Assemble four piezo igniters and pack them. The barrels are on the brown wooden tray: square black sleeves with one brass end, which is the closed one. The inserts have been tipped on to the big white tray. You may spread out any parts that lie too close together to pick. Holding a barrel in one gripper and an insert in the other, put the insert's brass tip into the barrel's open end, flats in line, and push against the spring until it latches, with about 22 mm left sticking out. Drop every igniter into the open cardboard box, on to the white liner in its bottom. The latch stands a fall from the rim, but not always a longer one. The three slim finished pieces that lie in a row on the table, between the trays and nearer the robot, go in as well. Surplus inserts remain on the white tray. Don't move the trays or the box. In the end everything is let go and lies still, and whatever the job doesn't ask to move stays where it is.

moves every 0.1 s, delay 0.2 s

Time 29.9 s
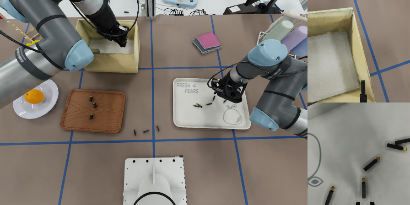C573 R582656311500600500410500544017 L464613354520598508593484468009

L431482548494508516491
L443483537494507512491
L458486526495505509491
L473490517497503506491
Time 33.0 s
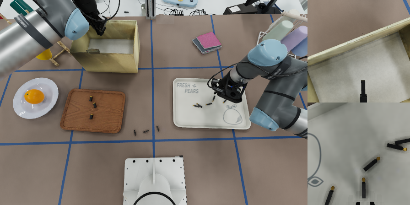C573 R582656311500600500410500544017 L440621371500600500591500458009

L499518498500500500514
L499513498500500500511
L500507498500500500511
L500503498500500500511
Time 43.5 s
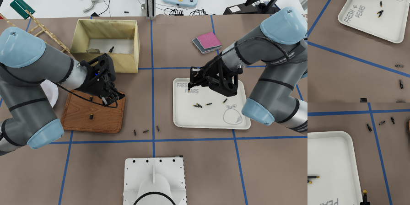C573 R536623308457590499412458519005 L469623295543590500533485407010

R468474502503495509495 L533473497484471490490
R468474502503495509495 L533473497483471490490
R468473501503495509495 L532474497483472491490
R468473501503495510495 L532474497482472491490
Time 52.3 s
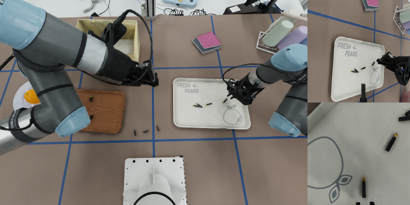C573 R599656307500600500432500573017 L503597297571571500571429501010

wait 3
L499503505499498501490
L497510519498495505490
L493520540495489510490
L487530566492482517490
L478537589489474522490
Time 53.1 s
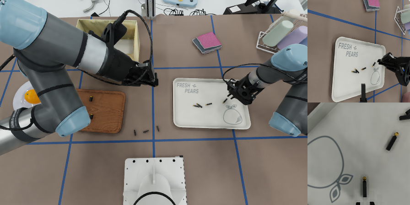C573 R599656307500600500432500573017 L502599299569572501572431503010

L467540609486467527490
L454538622484461530490
L461527597487468524490
L451520600487465525490
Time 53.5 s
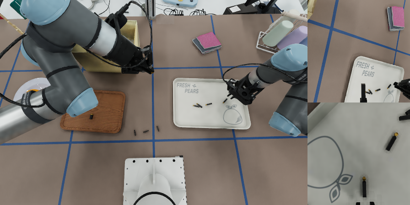C573 R599656307500600500432500573017 L497608321553585507581447526010

L442512599486461525490
L432504603485457527490
L424494601484454527490
L423485591485454526490
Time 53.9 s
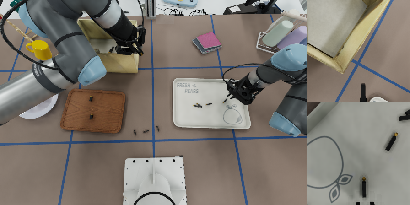C573 R599656307500600500432500573017 L484613345531595509577470556010

L428479576487457523490
L438476559489464518490
L453479541492473513490
L469484526495482508490
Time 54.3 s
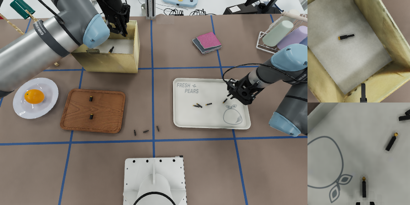C573 R599656307500600500432500573017 L466611366508600504555493583010

L482490515497489505490
L491494508499494503490
L496496504499497501490
L498497503
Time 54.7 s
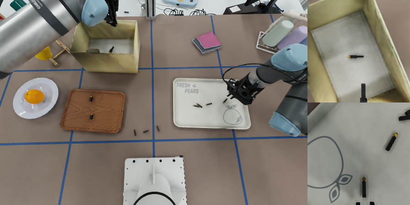C573 R599656307500600500432500573017 L458608372501600500542500591010

L499498502
L500498501
hold
hold
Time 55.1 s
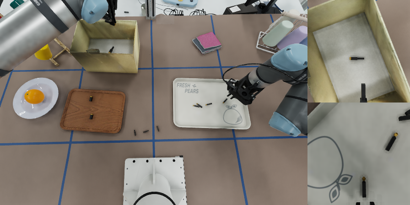C573 R599656307500600500432500573017 L458607373500600500541500591010

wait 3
L500505500
L500510500
L500515500
L500520499
L500523499
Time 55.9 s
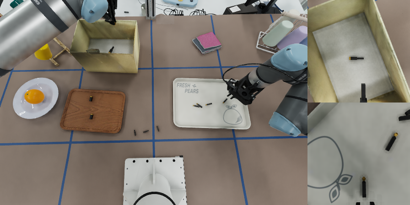C573 R599656307500600500432500573017 L458607373500600500541500591010

L499524499
L499524499
L499524499
L499524499
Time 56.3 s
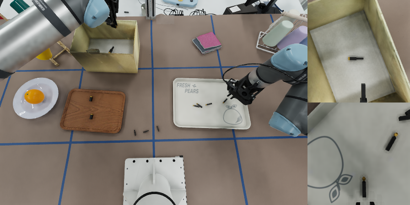C573 R599656307500600500432500573017 L458612373501600500541500591010

L499524498
L499524498
L499524498
L499524499
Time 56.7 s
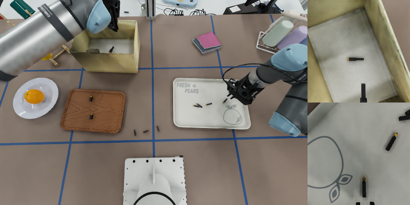C573 R599656307500600500432500573017 L458617373501600500541500591010

L499524499
L499524499
L499524499
L499518498500500501514
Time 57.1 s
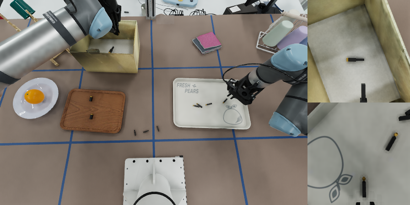C573 R599656307500600500432500573017 L458622373501600500541500591010

L500513498500500501510
L500507498500500501510
L499503498500500500510
L496497491500497500500
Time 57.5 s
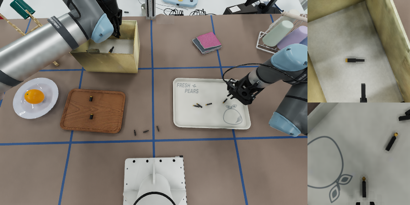C573 R599656307500600500432500573017 L458626373500600500541500591015

L493491483500494500500
L486480467500487500500
L480471453500481500500
L475463441500476500500
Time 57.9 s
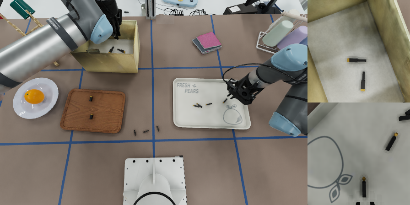C573 R599656307500600500432500573017 L457624371500600500538500592019

L472459434500472500500
L471456430500471500500
L470455429499470500500
L473461437499474500500
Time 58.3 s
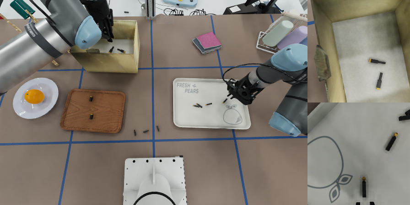C573 R599656307500600500432500573017 L452615357500600500518500598019

L477467446499478500500
L484478462500485500500
L490487476500491500500
L495493486500495500500
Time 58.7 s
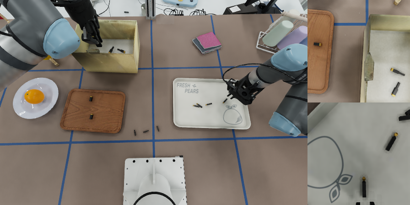C573 R599656307500600500432500573017 L446605343500600500497500600019

L497498493
L498500496
L499501497
L499501498
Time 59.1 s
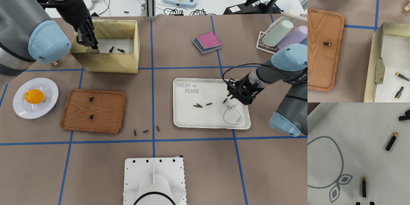C573 R599656307500600500432500573017 L445603340500600500493500600019

hold
hold
hold
hold
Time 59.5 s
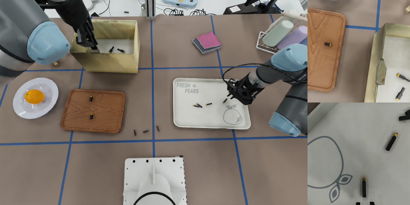C573 R599656307500600500432500573017 L444604339500600500493500600019

hold
L500501500
L500505498500498500500
L498510495500495501500
L497517491500491501500
L495524486500487501500
L493531482500483500500
L492536477500480500500
L490541473500477500500
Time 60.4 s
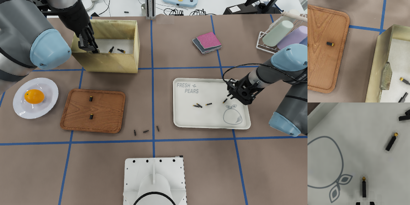C573 R599656307500600500432500573017 L443608337499600500485500599019

L489545468500474500500
L487548464500472501500
L485550461501469501500
L484551458501468501500
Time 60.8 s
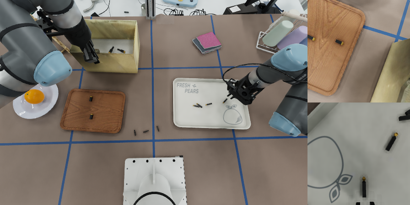C573 R599656307500600500432500573017 L441619330499600500465500594019

L483551455501466500500
L482550453501465500500
L481548451501465500500
L480546450501465500500
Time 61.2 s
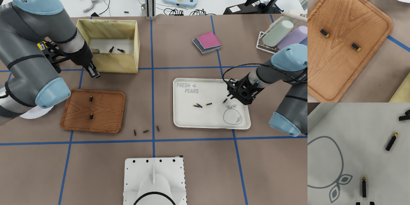C573 R599656307500600500432500573017 L437631320498600500441499581019

L479543450501465499500
L479540451501465499500
L479536452500466499500
L480533454500468499500
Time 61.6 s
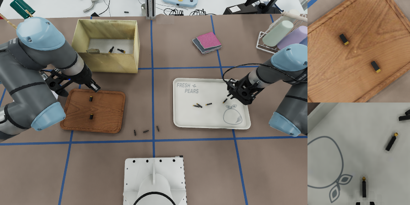C573 R599656307500600500432500573017 L432642308498600500420499560019

L481529456500470499500
L482525459500472499500
L484521463500474499500
L485517467500477499500
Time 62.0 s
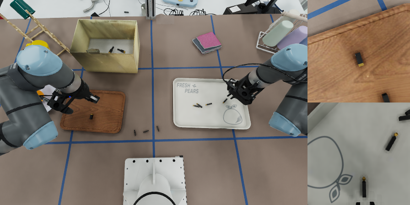C573 R599656307500600500432500573017 L427650297499600500407499537019

L488514473500481499500
L490511478500485499500
L493507484500489499500
L496504490500493500500
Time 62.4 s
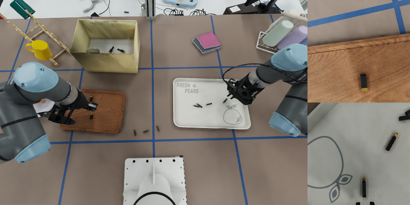C573 R599656307500600500432500573017 L424655289500600499402500520019

L498502495501496500500
L500500497
hold
hold
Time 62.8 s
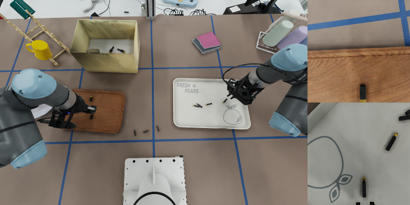C573 R599656307500600500432500573017 L423656286500600500401500514019

hold
hold
hold
hold
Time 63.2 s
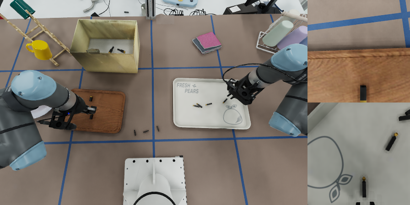C573 R599656307500600500432500573017 L423656286500600500401500514019

hold
R498503498 L499504498
R496506497 L498508494
R494509495500499500500 L497511491
R493511494 L496513489
R493511494 L497512491
R493511494 L498511494
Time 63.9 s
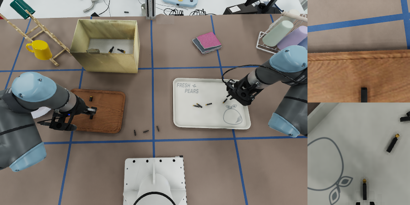C573 R598658306500600500432500573017 L423657285500600500401500514019

R495509496 L498510497
R496508497 L499509499
R497506499 L499507499
R498504499 L499505500
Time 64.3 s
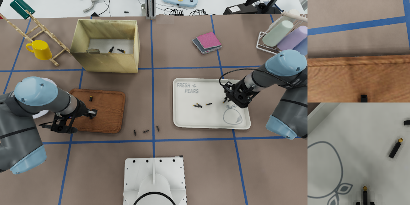C573 R596660305500600500431500573017 L423659283500600500401500514019

R499503500 L499503500
L500502500
R499500500500500500487 L500501500499499500488
R499500500500500500487 L500501500499499500488
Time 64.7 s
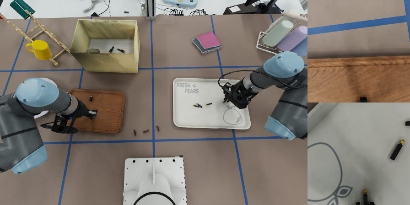C573 R596661304500600500431500573017 L422660283500600500401500514019

R499499500500500500487 L500500500499499500488
R499498500
R500497500 L499498501
R500496500 L499496501
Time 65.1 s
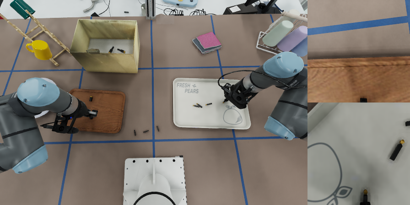C573 R596661304500600500431500573005 L423661283500600500401500513009

R500491500500500500495 L499492500501500500490
R500487501500500500495 L500487500501500500490
R497485501500499501495 L504485500501505499490
R492485501500498502495 L507485501500509498490
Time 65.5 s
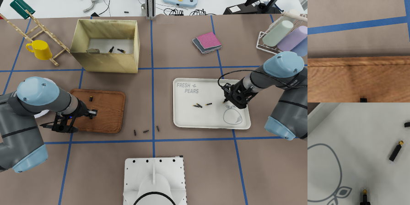C573 R596660304500600500431500573005 L422660283500600499401500513009

R484483501500495504495 L515483502501517496490
R476481501501494506495 L521480502501523494490
R470478502501492508495 L527478503501528492490
R466476503501491509495 L531476503502531491490
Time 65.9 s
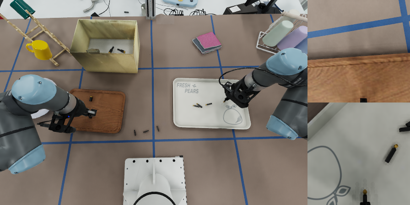C573 R593656304498600500430499571005 L424656284502600500402502521009

R464475503501491509495 L532475503503533491490
R464475503501491509495 L533475503503534491490
R463475503501491509495 L533475504504534491490
R463475502501491509495 L533475504504534491490
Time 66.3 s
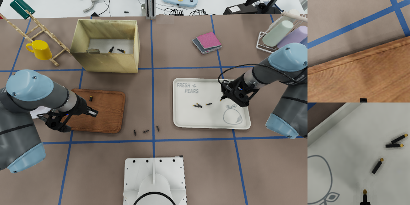C573 R585651305491600500425493566005 L431651284509600500411508546009

R463474502502491509495 L533475504505534491490
R463474502502491509495 L533474503506534490490
R463474502502491509495 L533474503507534490490
R463474503502491509495 L533474503507533490490
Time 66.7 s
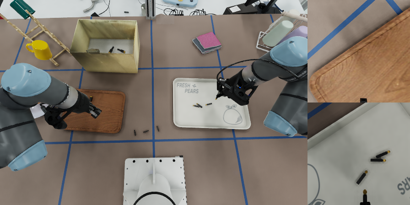C573 R576645305484599500421487560005 L439645285516599500429512569009

R463474503502491509495 L533474503508533491490
R463474503502490509495 L533474503508533491490
R463474503503490509495 L533474503509533491490
R463474502503491509495 L534474504510533491490
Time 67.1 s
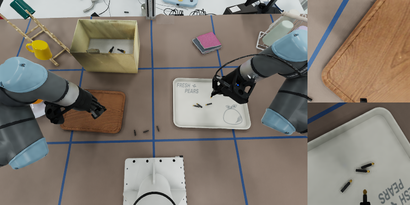C573 R567639305477597500418480554005 L447639286523597500451512586009

R463474502503491509495 L533475504510533491490
R463474502503491509495 L533474504511533490490
R463474503503491509495 L533474503511533490490
R463474503503491509495 L533475503512532490490
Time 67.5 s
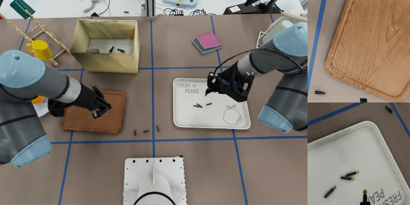C573 R558634306469595500416473547005 L454634287530595500477507597009

R463474503504491510495 L533475503513532491490
R463474503504491510495 L532476503513532491490
R463475502504491509495 L532476503514531491490
R464475502504492509495 L532475504514531491490
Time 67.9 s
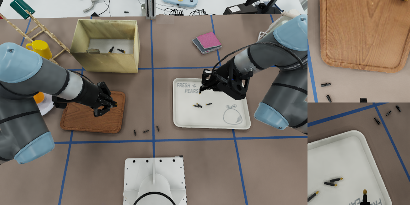C573 R549627306462593499415465539005 L462628288538593500504498600009

R464475502504492509495 L532475504515531491490
R464475503504492509495 L532475504516531491490
R464475503504492509495 L532475503516530491490
R464475503505492509495 L532475503517530491490
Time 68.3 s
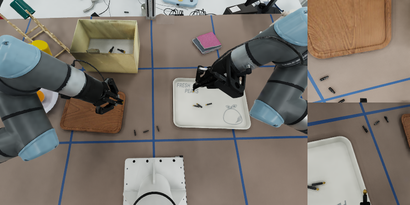C573 R540622306455589499415458532005 L470622289545589500529485594009

R464475503505492509495 L532476503517529491490
R464475503505492509495 L532476503518529491490
R464475502505492509495 L532476504518529491490
R463476502505492509495 L532475504519529491490
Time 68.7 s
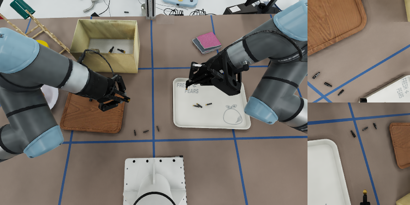C573 R532616307449586500417450525005 L478616290551586500550470581009

R463476502505492509495 L532475504519528491490
R463476502505492509495 L532475503520528491490
R463476501506492509495 L532475503520528491490
R463475501506492509495 L532475503521527491490
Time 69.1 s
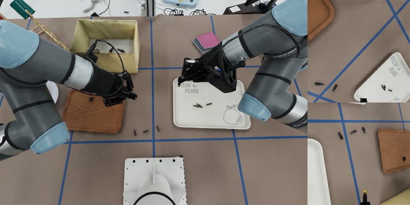C573 R523610307442582499420443517005 L485610291557582500564455562010

R464475501506492509495 L532475503521527491490
R464475502506493509495 L532475503522526491490
R464475502506493509495 L532475504522526490490
R463476502506493509495 L532475504523526490490
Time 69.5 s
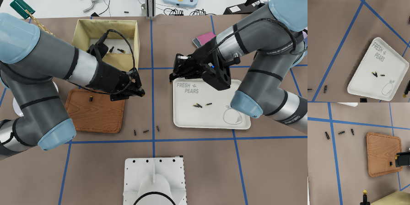C573 R514604307436577499423437509005 L493605292563578500572441537010

R468479501506494507495 L529478503521522492490
R472482501505495506495 L525481503518519493490
R481487501504496504495 L517487502513513495490
R488492501502498503495 L511491501508508497490
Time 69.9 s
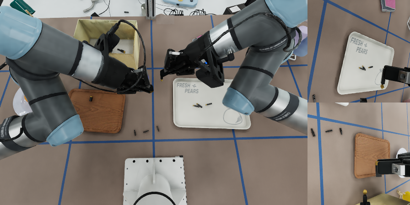C573 R505598308431572499428431502005 L500599293569573501572432511010

R493495500 L506495500505505498490
R497498500 L503497500502502499490
L502498500
hold
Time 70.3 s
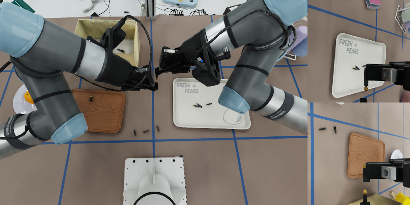C573 R503596308429571499429429500005 L503597293570571501571430502010

hold
hold
hold
hold
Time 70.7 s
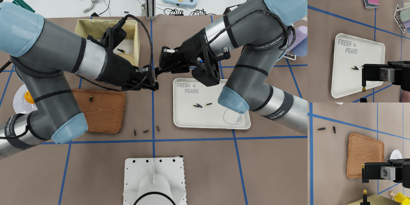C573 R502596308429571499429429500005 L503597293571571501571429501010

R500500499 L500500501
R500500497 L500500502
R500500496 L500500504
R500500496 L500500504
R500500496 L500501504
R500500496 L500501503
R500500496 L500501503
R501500496 L500500504
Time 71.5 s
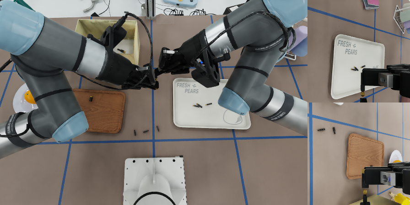C573 R502596307429571499429429500005 L503597294571571501571429501010

R501500496 L500500504
R501500496 L500500504
R501500496 L500500504
R500500495 L500500504
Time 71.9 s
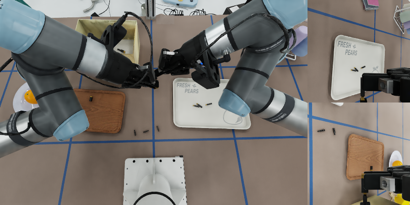C573 R502596306429571499429429500005 L503597295571571501571429501010

R500500494 L500500505
R500500494 L500500505
R500500495 L500500504
R500500496 L500499503
